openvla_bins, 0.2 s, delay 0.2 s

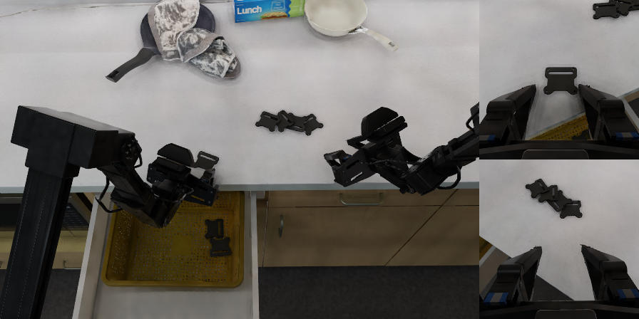R 211 -20 906, -41 -26 88, 84 -49 25, 58. L -90 16 954, 31 -41 86, 92 34 -17, 60. Camera 845, -2 -50 -87

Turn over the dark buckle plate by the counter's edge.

128 128 128 128 128 128 226 128 130 131 128 129 128 231
